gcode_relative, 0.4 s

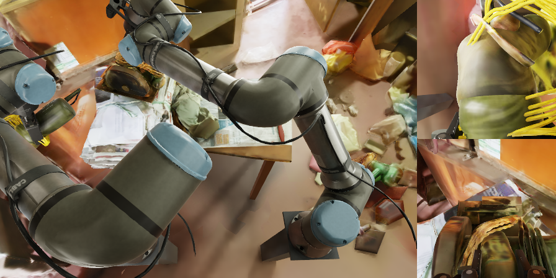R 641 337 298, 19 52 -83, 94 -34 0, 38. L 273 564 298, -18 25 -95, 82 57 0, 77. Camera -124 36 931, 49 0 -87, -3 -100 -2

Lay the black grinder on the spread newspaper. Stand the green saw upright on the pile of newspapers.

T1 G91 G1 X-0.1 Y0.3 Z-2.3 A0.0 B0.0 C0.0 S0.2
T2 G91 G1 X0.0 Y0.0 Z0.0 A0.0 B0.0 C0.0 S36.4
